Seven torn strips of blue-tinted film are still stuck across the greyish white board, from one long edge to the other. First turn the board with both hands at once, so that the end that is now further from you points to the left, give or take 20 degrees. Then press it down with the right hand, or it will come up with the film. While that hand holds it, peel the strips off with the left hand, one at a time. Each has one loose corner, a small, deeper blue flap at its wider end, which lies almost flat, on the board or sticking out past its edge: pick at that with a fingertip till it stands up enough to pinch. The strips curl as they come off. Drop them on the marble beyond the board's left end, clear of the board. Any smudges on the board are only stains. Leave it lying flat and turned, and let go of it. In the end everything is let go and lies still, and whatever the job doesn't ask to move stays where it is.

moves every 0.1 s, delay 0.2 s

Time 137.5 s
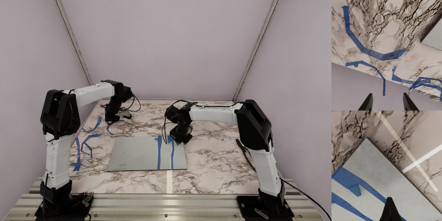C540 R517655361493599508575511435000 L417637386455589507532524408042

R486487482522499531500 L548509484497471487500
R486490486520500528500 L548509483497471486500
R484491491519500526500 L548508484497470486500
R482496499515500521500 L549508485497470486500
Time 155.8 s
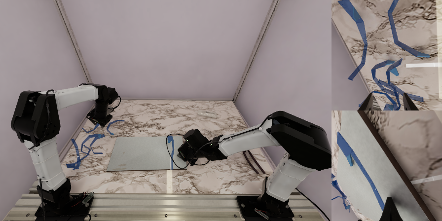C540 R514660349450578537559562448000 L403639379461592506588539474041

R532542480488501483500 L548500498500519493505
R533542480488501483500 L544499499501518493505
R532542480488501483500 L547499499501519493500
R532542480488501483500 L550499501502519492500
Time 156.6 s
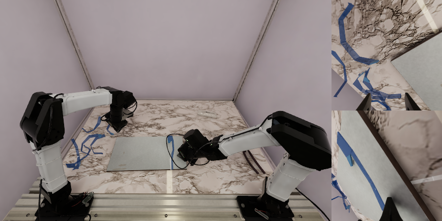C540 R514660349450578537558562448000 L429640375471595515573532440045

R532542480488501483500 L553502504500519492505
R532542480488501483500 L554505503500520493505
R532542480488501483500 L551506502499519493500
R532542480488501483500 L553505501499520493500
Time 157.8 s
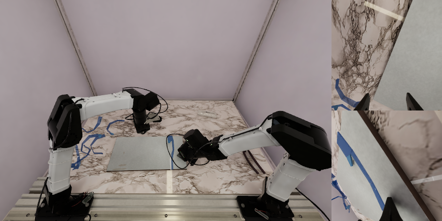C540 R514660349450578537558562448000 L465639375493597525537525410049

R532542480488501483500 L555504497499521492500
R533542480488501483500 L556504497498522492500
R532542480488501483500 L551504496498520493500
R532542480488501483500 L553508495498521493500
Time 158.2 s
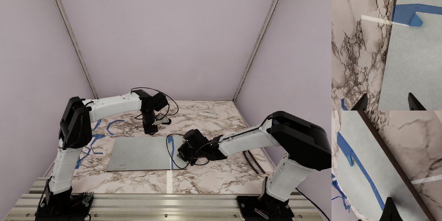C540 R514660349450578537558562448000 L479640375502597525519524405055

R532542480488501483500 L550512491497520495500
R532541480488501483500 L541511491497517495500
R532542480488501483500 L534517492497513496500
R532542480488501483500 L526520492496510497500
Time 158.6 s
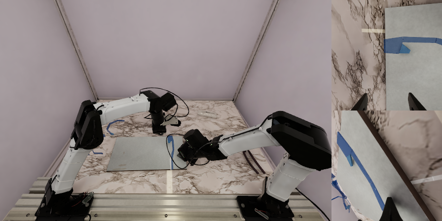C540 R514660349450578537558562448000 L491641376510596525505524403055

R532542480488501483500 L526520495497508496500
R532542480488501483500 L524521496498507495500
R532542480488501483500 L522519496499505495500
R532542480488501483500 L520516497499504495500
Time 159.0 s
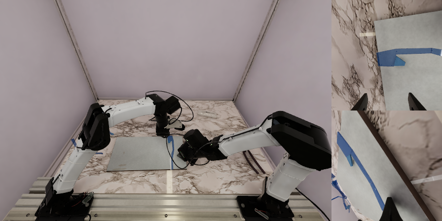C540 R514660349450578537558562448000 L497646374512597521495522403055

R533542480488501483500 L517518496498503496500
R532542480488501483500 L515522495497503497500
R532542480488501483500 L514523494497503497500
R532542480488501483500 L514523493497503497500
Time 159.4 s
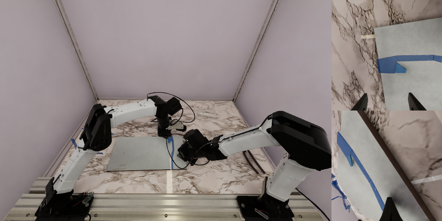C540 R514660349450578537558562448000 L499647375514596522494523403055

R532542480488501483500 L513522493497503497500
R532542480488501483500 L514518494498503497500
R532542480488501483500 L513516494498502497500
R532542480488501483500 L512514494497502497500
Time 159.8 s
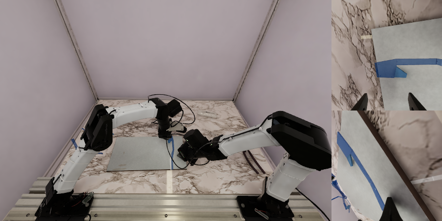C540 R514660349450578537558562448000 L500650375514596522494523403055

R532542480488501483500 L511514494497502498500
R532541480488501483500 L510514493497502498500
R532542480488501483500 L510514493497502498500
R532542480488501483500 L509511494498502498500
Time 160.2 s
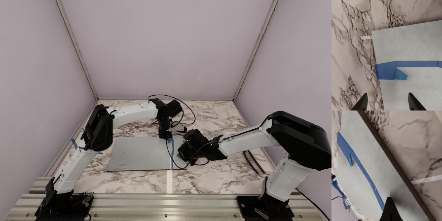C540 R514660349450578537558562448000 L501651375515596522494523403055

R532542480488501483500 L507507496498501498500
R532542480488501483500 L503503498
R532542480488501483500
R532542480488501483500
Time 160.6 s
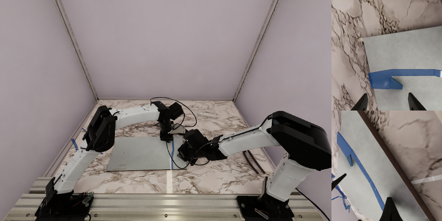C540 R514660349450578537558562448000 L503654373517597520492521403055

R532542480488501483500 L499499501
R532542480488501483500 L498498501
R532542480488501483500 L498499501
R532542480488501483500 L498498501
R533542480488501483500 L499498501
R532542480488501483500
R532542480488501483500
R532542480488501483500
R532542480488501483500
R532542480488501483500
R532542480488501483500
R532542480488501483500 L498502500
R532542480488501483500 L497505499
R532542480488501483500 L497505499
R532542480488501483500 L499506499
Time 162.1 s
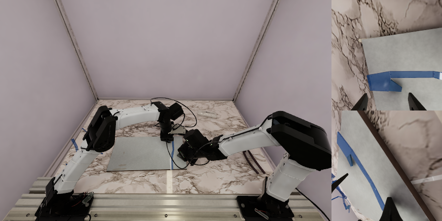C540 R514660349450578537558562448000 L503655373517597519492521403055

R532542480488501483500 L502503502
R532542480488501483500 L503503503502500498500
R533542480488501483500 L502506503
R532542480488501483500 L502504502
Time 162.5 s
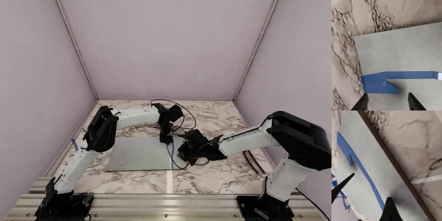C540 R514660349450578537558562448000 L502657372516597518492519402055

R532542480488501483500 L502503502
R532542480488501483500 L502501502
R532542480488501483500 L502500502
R532542480488501483500 L501500502
